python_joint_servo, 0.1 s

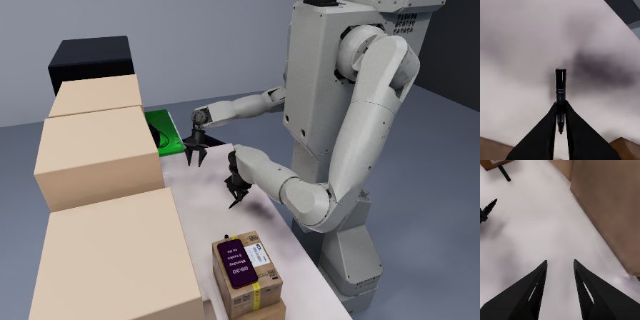R joints 12 -31 -1 102 15 -26 64, 465 -278 113, 31 53 -79, 87 -49 1, 44. L joints 39 25 -89 -101 -46 23 78, 327 -59 50, 0 0 -100, -56 83 0, 13. Camera 642 845 900, -27 -78 -56, -94 33 0
right.servo_j([0.212, -0.545, -0.013, 1.781, 0.264, -0.455, 1.125])
right.gripper.move(0.044)
left.servo_j([0.684, 0.440, -1.555, -1.755, -0.798, 0.410, 1.370])
left.gripper.move(0.013)

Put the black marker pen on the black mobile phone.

left.servo_j([0.686, 0.479, -1.531, -1.798, -0.781, 0.431, 1.382])
left.gripper.move(0.000)
